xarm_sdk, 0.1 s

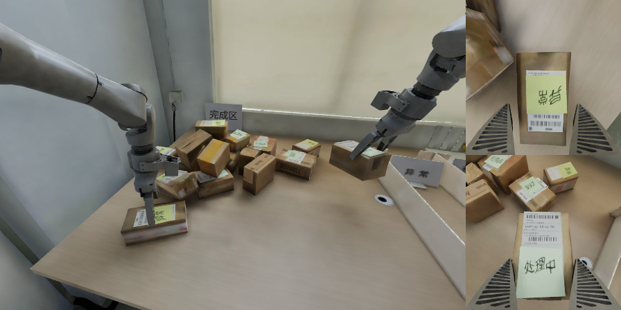R 626 -459 257, 31 9 -95, 30 -95 0, 112. L 519 301 98, -2 9 -100, -97 -25 -1, 119. Base. Camera 43 26 595, 86 -1 -51, -1 -100 0
right.set_servo_cartesian([626.0, -459.5, 256.6, 179.7, -18.7, 17.4])
right.set_gripper_position(794)
left.set_servo_cartesian([518.7, 301.4, 98.0, -179.6, 5.2, -75.7])
left.set_gripper_position(843)
base.move(0.0, 0.0, 0.0)

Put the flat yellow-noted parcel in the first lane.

right.set_servo_cartesian([626.3, -459.5, 256.8, 179.8, -18.8, 17.4])
right.set_gripper_position(527)
left.set_servo_cartesian([518.1, 302.0, 88.3, -179.7, 5.3, -75.7])
left.set_gripper_position(849)
base.move(0.1, -0.1, 0.0)
